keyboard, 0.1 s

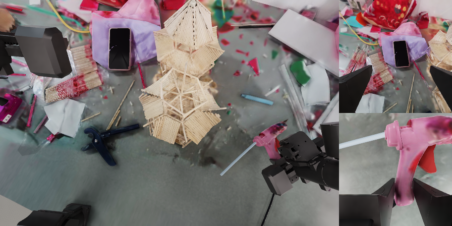R 310 469 1, -11 97 20, 89 1 45, 21. L -230 218 198, 8 64 77, 99 1 -11, 86. Camera 510, 0 96 29, 100 0 0

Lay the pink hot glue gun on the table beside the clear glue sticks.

R> d1 f5 x21
